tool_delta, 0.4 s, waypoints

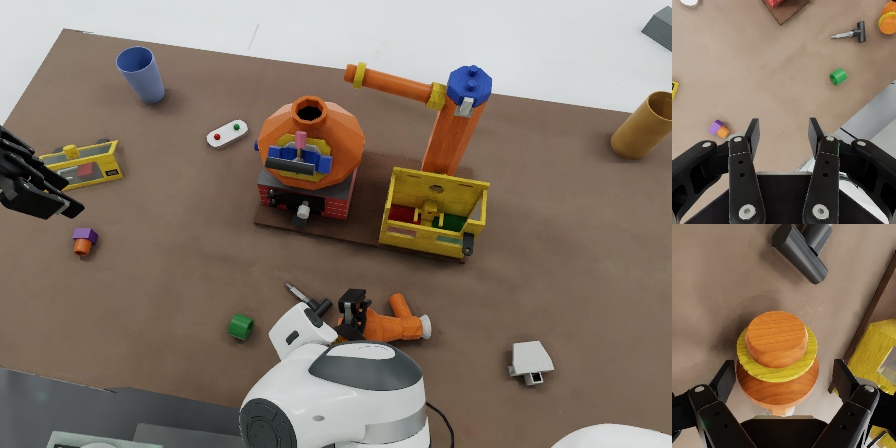R 57 718 176, 33 81 48, -1 -51 86, 87. L -333 461 275, 25 97 7, 63 -11 -77, 50. Camera 763, 1 89 46, 100 -1 0

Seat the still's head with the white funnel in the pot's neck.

R500495513501500502501 L500500500500500500500
